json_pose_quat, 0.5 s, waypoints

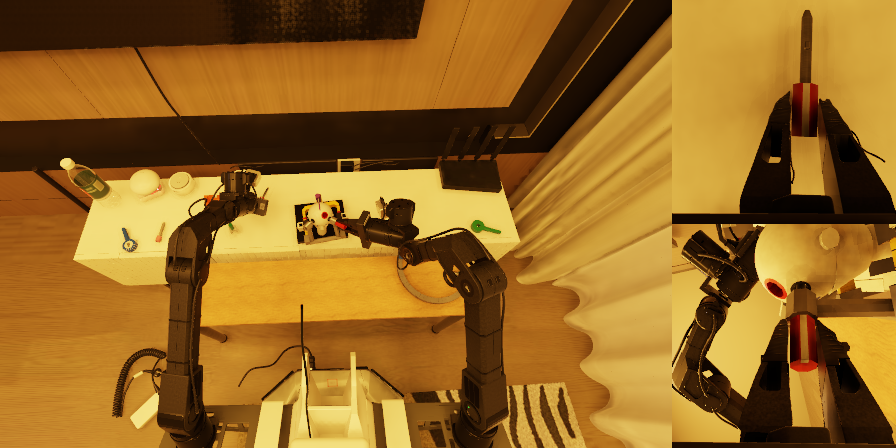R 446 -34 157, 38 88 -30, -24 -22 -94, 15. L 588 231 51, 58 -19 -79, -30 -95 1, 14. Camera 34 -14 982, 45 0 -89, -1 -100 0
{"right": {"position": [0.446, -0.034, 0.157], "rotation": [0.586, -0.776, 0.217, -0.079], "gripper": 0.015}, "left": {"position": [0.588, 0.231, 0.051], "rotation": [0.053, 0.936, -0.144, 0.317], "gripper": 0.014}}

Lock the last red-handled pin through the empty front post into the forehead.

{"right": {"rotation": [0.586, -0.777, 0.217, -0.079], "gripper": 0.000}, "left": {"position": [0.521, 0.173, 0.155], "rotation": [0.078, 0.931, -0.199, 0.295], "gripper": 0.000}}
